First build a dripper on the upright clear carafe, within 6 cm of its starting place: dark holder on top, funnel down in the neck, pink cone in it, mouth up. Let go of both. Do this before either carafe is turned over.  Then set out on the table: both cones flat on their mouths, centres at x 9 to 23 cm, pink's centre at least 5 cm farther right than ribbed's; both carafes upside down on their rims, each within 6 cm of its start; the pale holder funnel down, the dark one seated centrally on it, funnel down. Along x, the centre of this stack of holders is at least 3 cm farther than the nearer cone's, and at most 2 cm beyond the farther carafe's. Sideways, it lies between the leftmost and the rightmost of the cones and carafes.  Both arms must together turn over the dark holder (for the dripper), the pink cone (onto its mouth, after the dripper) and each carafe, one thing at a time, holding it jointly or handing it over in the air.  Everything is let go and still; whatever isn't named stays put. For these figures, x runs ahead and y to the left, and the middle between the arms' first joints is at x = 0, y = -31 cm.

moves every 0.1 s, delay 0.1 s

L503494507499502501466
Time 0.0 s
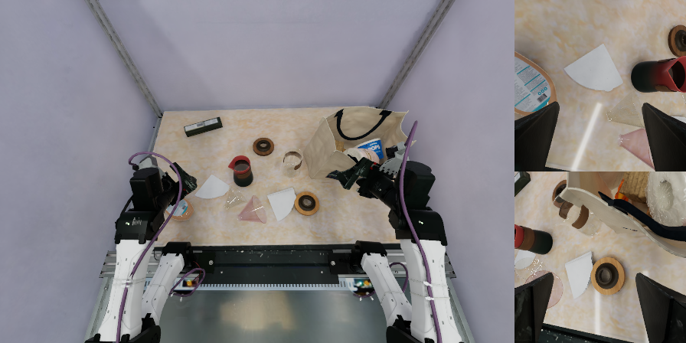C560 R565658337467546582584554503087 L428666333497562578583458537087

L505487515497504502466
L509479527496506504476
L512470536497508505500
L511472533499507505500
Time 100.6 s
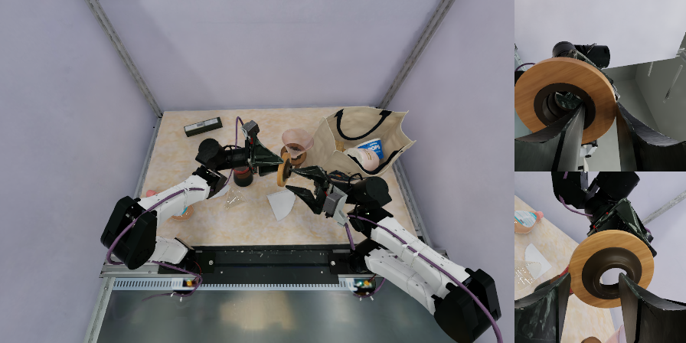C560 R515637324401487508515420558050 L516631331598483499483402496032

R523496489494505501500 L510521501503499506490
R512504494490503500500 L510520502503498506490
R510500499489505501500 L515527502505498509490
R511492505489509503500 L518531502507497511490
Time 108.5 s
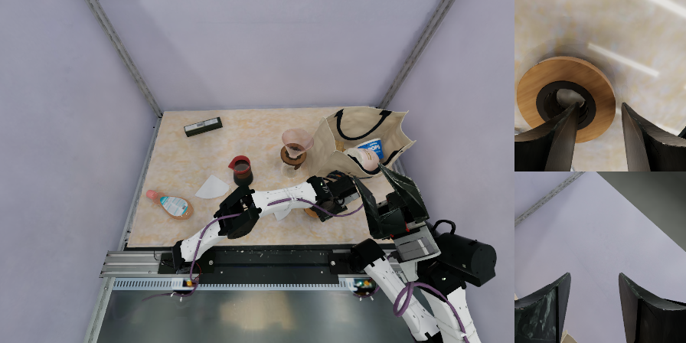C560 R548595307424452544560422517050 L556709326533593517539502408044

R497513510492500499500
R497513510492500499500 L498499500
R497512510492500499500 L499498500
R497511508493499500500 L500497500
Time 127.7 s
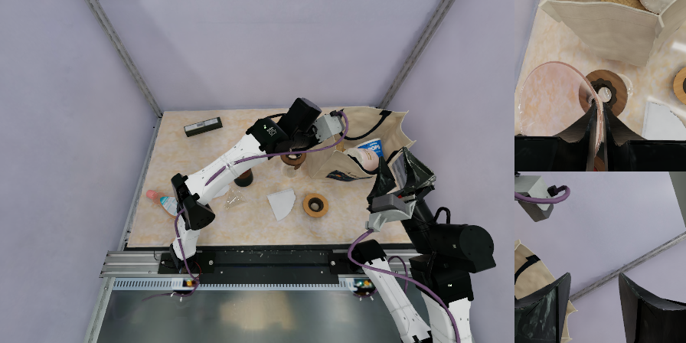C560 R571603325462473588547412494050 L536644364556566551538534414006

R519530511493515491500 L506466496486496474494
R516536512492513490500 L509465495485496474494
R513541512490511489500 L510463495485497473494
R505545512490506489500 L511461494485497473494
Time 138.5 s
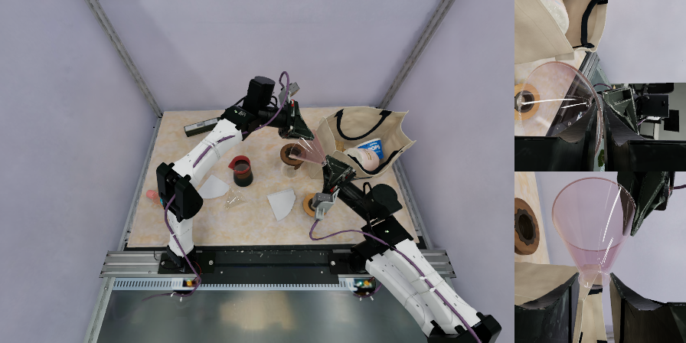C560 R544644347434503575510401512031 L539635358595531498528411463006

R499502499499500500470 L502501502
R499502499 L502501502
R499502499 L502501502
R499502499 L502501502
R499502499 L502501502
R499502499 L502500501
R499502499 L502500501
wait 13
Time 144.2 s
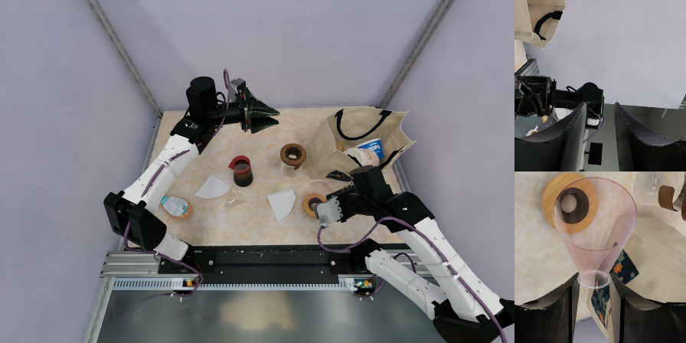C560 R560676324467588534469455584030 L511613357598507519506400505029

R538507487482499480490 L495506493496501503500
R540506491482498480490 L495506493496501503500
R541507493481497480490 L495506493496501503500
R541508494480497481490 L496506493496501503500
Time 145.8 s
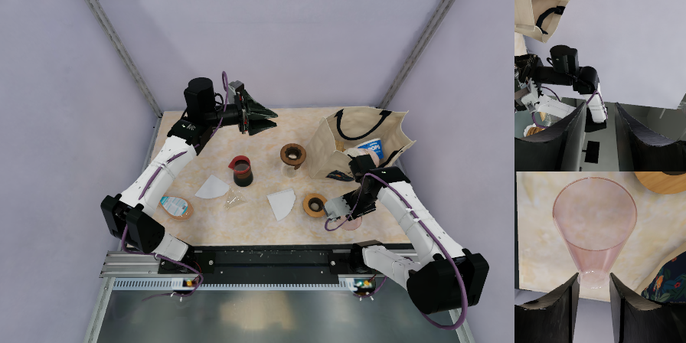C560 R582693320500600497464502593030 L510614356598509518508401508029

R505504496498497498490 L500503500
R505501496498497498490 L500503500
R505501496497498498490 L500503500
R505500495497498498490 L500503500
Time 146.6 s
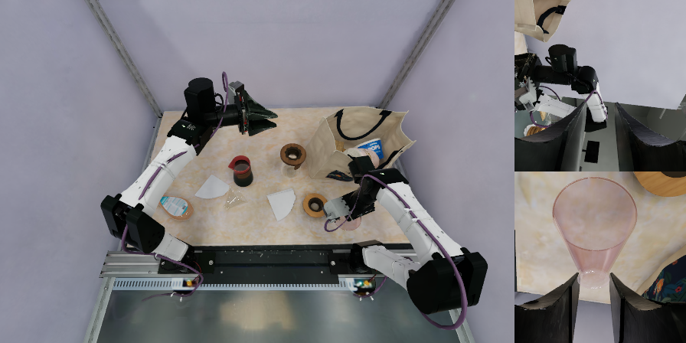C560 R582694320499600498463502593030 L510614356598509518508401508029

R505500494497498498490 L501502500
R505500495497498498490 L501502500
R504500495497498498490 L501502500
R503500495497498498490 L501502500
R502501495497499499490 L501502500
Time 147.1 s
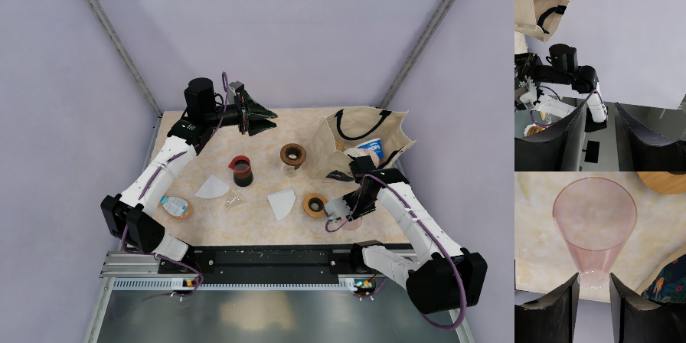C560 R583694321500600498462502593030 L510614356598509518508401508029

R502501495497499499490
R501501495
R501501495
R501501494
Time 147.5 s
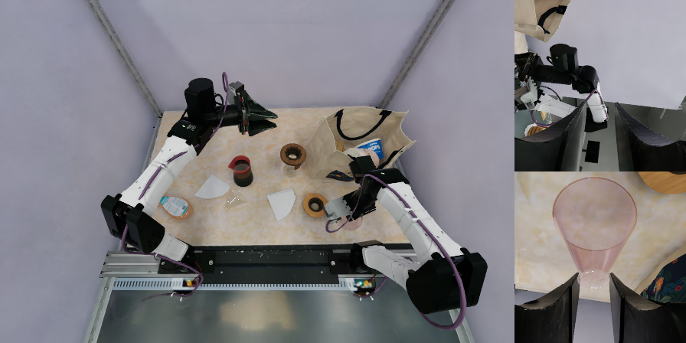C560 R583694321501600498462502592030 L510615356598510518508401508029

R501501494
R501501495
R501501494
R501501495
R501501495
R501501495
R501501495
R501501495
R501500495498500499524
R501500496498500499524
R501500497499500499523
R500500498
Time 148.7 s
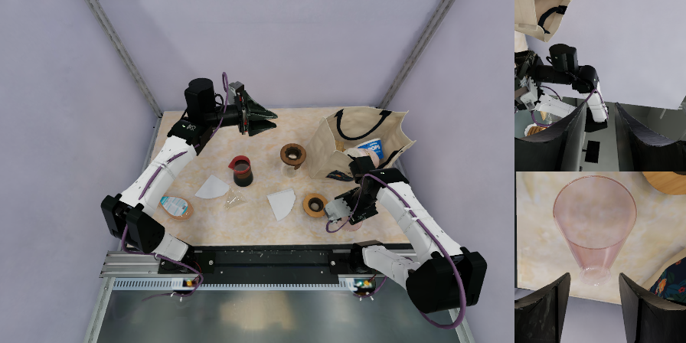C560 R584694320501600496462504592052 L510615356598510518508401508029

hold
R499500498
R499500498
R499500498
R499500498
R497495497
R496490497
R494482497
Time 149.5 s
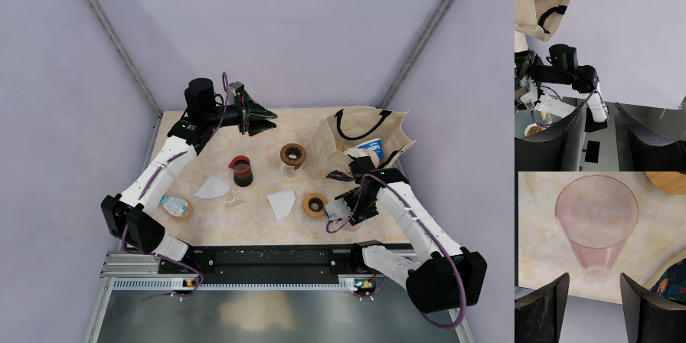C560 R584694319502600495462505592053 L510615356598510518508401508029

R491473498
R486465506503503501500
R482463510504505502500
R475469518505509503500
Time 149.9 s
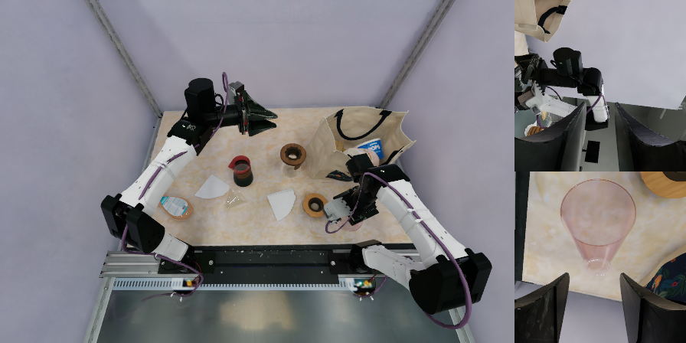C560 R581688319502600495460505592053 L510615356598510518508401508029

R470478524505512503500
R472485524504513503500
R469488528505515505500
R466488532508516506500
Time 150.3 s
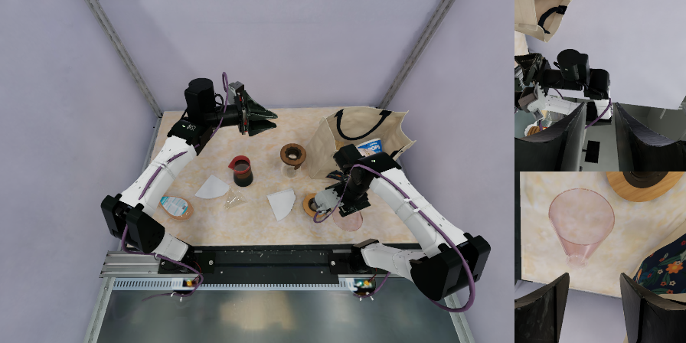C560 R573683323502600495465505593053 L510615356598510518508401508029

R460488536509516507500
R454489536509516508500
R452490536508517509500
R452490534507517510500
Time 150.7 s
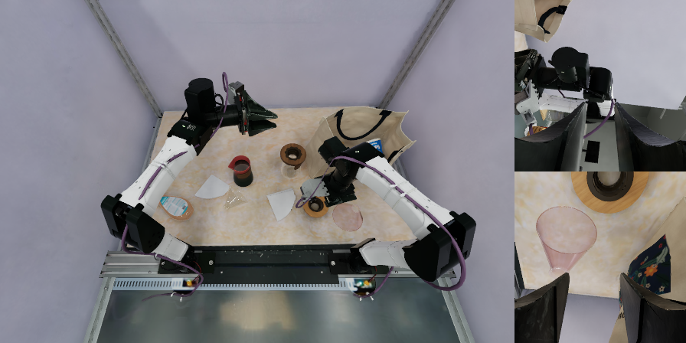C560 R562682331499600497477503597053 L510615356598510518508401508029

R451488534505518511500
R449486533504519512500
R448485532503519513500
R450482532502518514500
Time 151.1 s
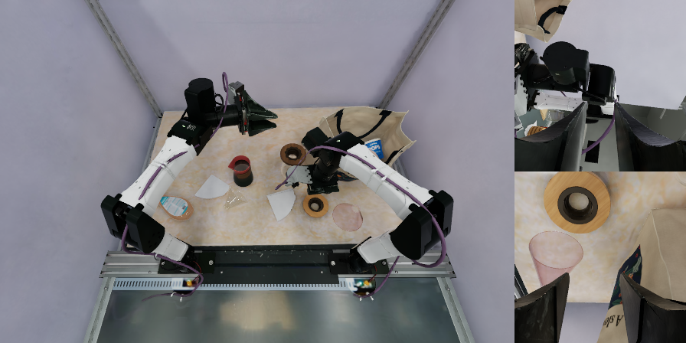C560 R550681339495600499492501600053 L510615356598510518508401508029

R453478534501517515500
R458477532501515515500
R463475531500514515500
R466475530499513515500
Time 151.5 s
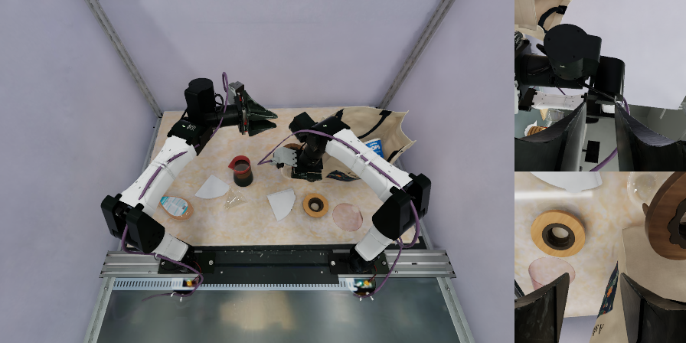C560 R540677348487599501504499600053 L510615356598510518508401508029

R472477526499511513500
R476481528499511514500
R481487525498511513500
R482488525499510513500
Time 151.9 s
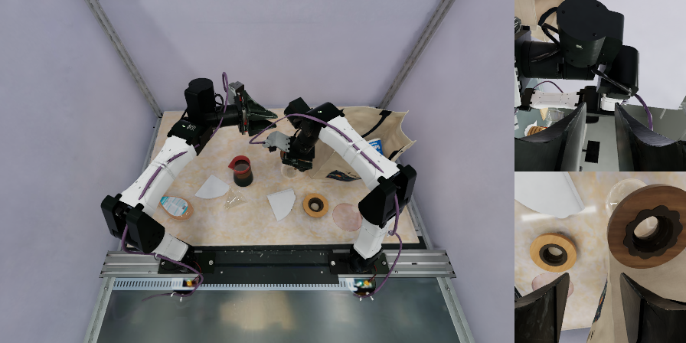C560 R532672356478598502513501599053 L510615356598510518508401508029

R482489524499509512500
R483490519500507511500
R486494514501505510500
R489498510501504509500
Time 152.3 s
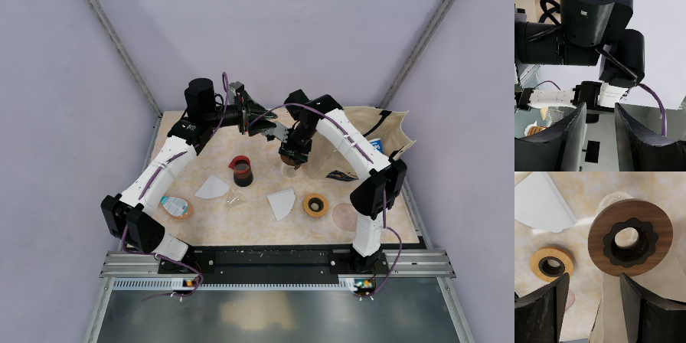C560 R529672361473596502520504598053 L510615356598510518508401508029

R490500510502503508500
R490503511502503508500
R490504511502503507500
R490504512503503507500
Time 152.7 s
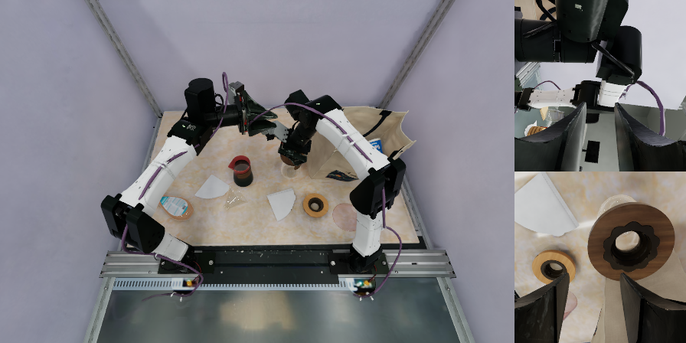C560 R528673361471596501522506597053 L510615356598510518508401508029

R490502512503503507500
R490500512503502507500
R491497511504502507500
R491496511504502507500
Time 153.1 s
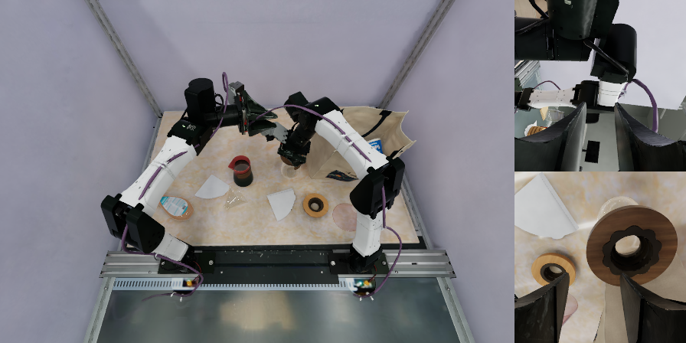C560 R528675362471596500522506597053 L510615356598510518508401508029

R491496510503502507500
R492495510503502507500
R492494510503502507500
R492495510503502506500
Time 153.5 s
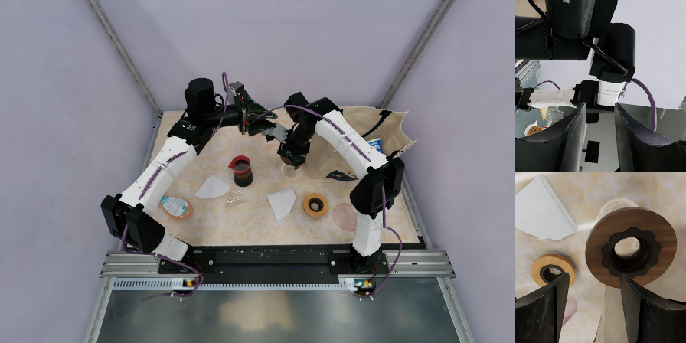C560 R528676362470595501522506597053 L510615356598510518508401508029

R491495509503502506500
R491494509504502506500
R491494509504502506500
R491494509504501506500
R491495509503501506500
R492495509503501506500
R492495509503501506500
R492495509503501506500
R491494509504501506500
R491495509503501506500
R492495508503501506500
R494495507503501505500
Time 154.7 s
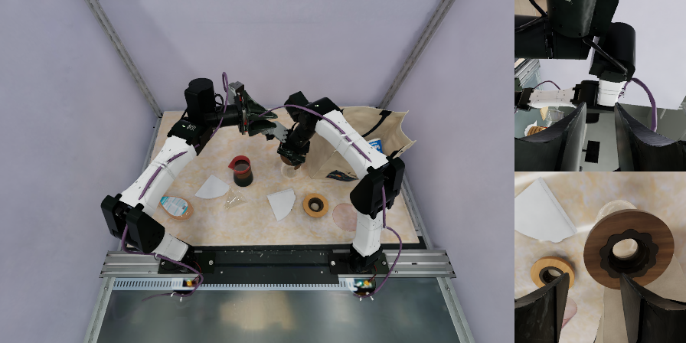C560 R527675362469595501523506597053 L510615356598510518508401508029

R494495508503501505500
R495495507503501504500
R495495507503501504500
R495495507503501504500
R495495507503501504500
R495495507503501504500
R495495507503501504500
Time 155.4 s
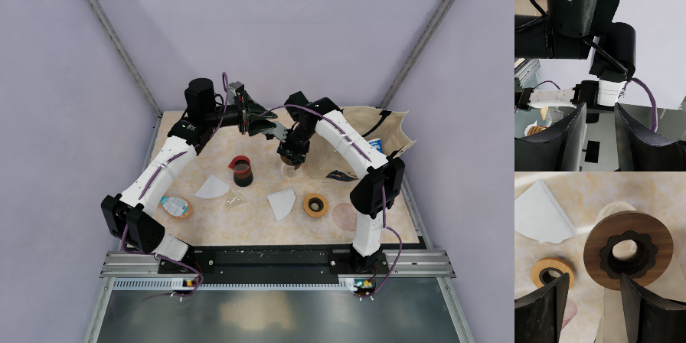C560 R527675363468595501523506597053 L510615356598510518508401508029

R495496506502501504500
R496496504502501503500
R497496502
R498497501
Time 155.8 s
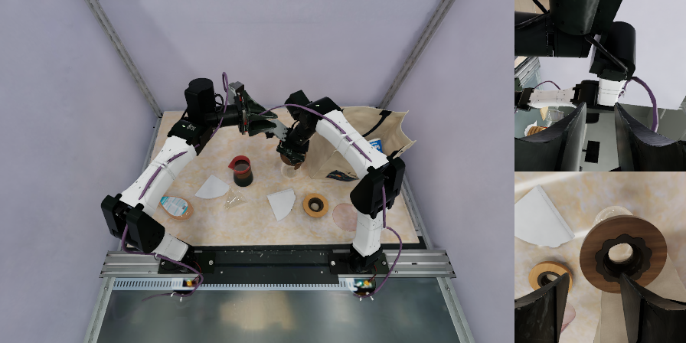C560 R526675364466594503523505597053 L510615356598510518508401508029

R499497500
R499497500
R498500500
R498503499
R497506499499500501500
R498508498
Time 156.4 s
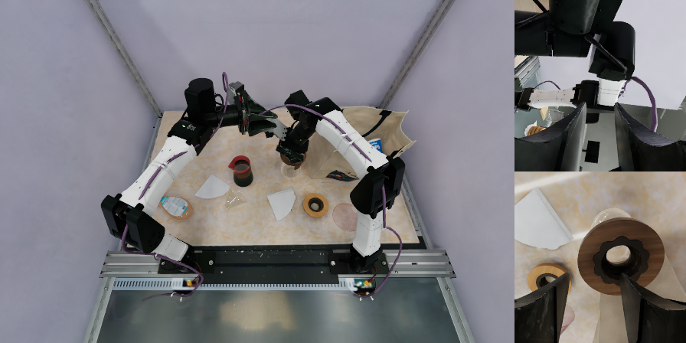C560 R526676365466594504524505597053 L510615356598510518508401508029

R497507498
R497508498
R498508498
R497507499
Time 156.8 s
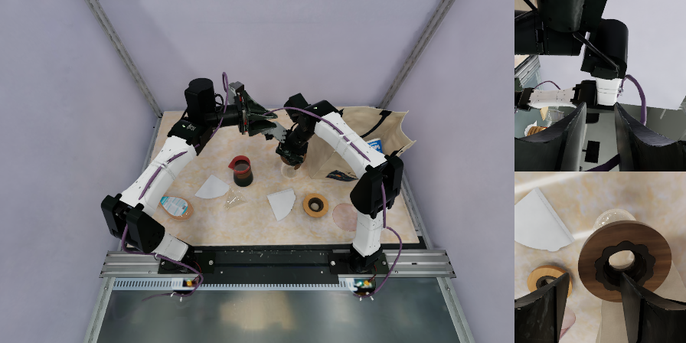C560 R525679364466594502524506597053 L510615356598510518508401508029

R497507499
R498505499
R498503499
R498503499
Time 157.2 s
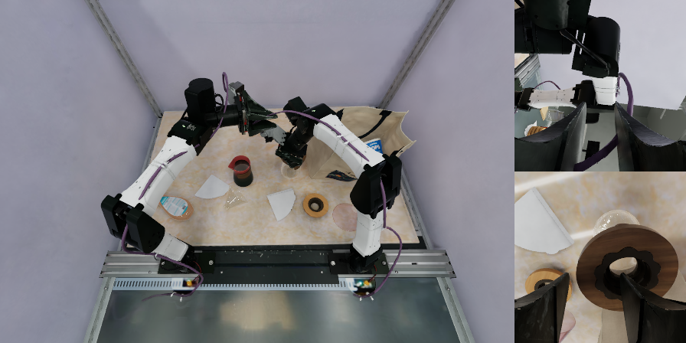C560 R525682364466594502524507597053 L510615356598510518508401508029

R498504498
R498502498
R498498498
R498494499502500502500
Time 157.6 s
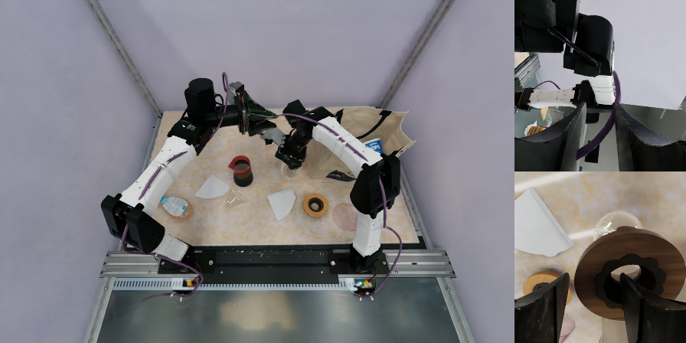C560 R525685364466594501524507597053 L510615356598510518508401508029

R498493499
R498493498
R499494497
R499494497
R499494497
R499493497
R499493497
R499493497
R499493497
R500493497
R499494497
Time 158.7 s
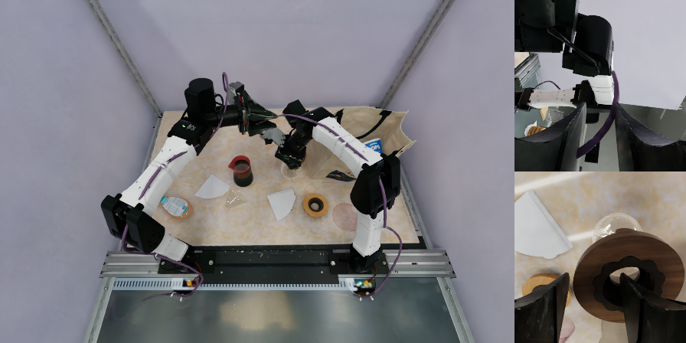C560 R525685364466594502524507597053 L510615356598510518508401508029

R499496498
R499498499
hold
hold
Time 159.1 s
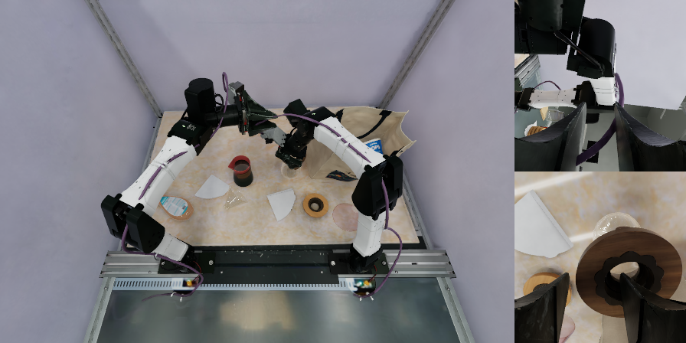C560 R525684364465594503524506597053 L510615356598510518508401508029

R499500499500500501460
R499500499500500500460
R499500499500500500460
R500499499500500500469
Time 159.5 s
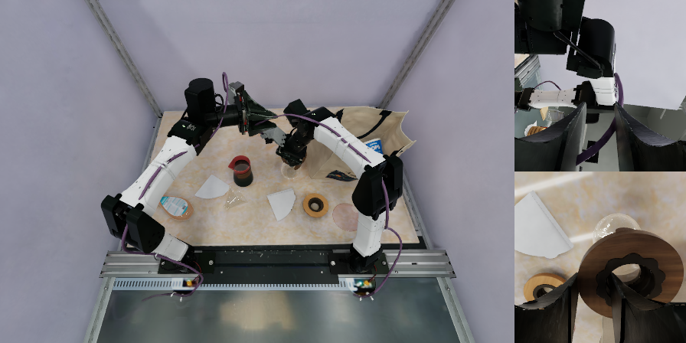C560 R525684364465593503524506597031 L510615356598510518508401508029

R500500499500499500469
R500499499500499500469
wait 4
R500495499
R500490500
R500482500
R499474500
R499466502
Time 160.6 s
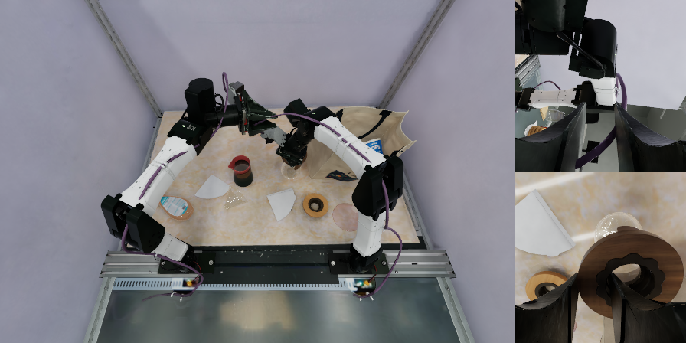C560 R525682364464593502524507597031 L510615356598510518508401508029

R499466501
R502471489497498497490
R503478479494496494490
R506499465491493491490
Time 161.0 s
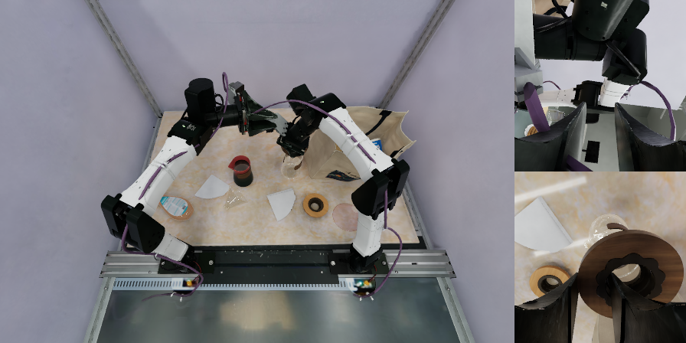C560 R524668365462592507524503597031 L510615356598510518508401508029

R508513458491491490490
R508521461492491490490
R513521460495491491490
R514517466500492493490
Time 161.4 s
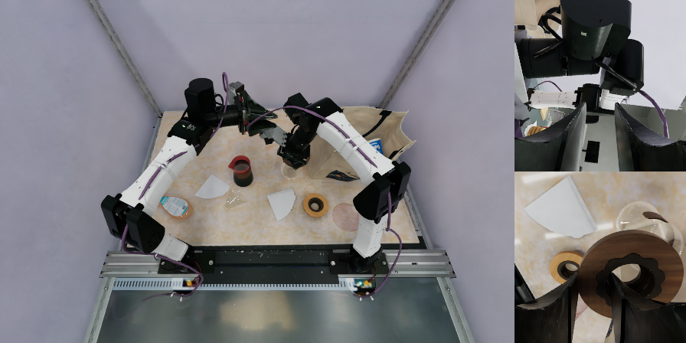C560 R526672352468595494518512598031 L510615356598510518508401508029

R513514473502493494490
R511516476504495497490
R510519480506497499490
R508517487505498499490
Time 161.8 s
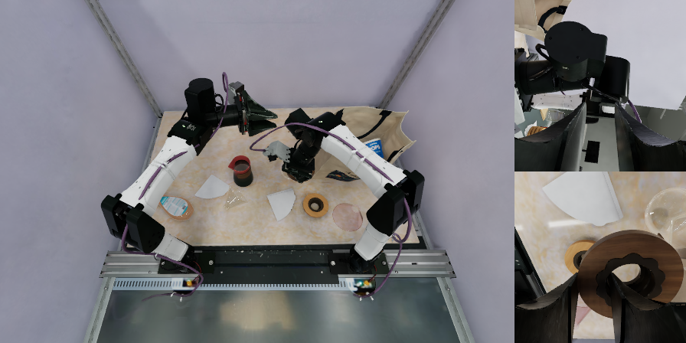C560 R530676340472595490513514598031 L510615356598510518508401508029

R509515489507502503490
R507514493509506507490
R516521485509508506490
R519521481507509506490
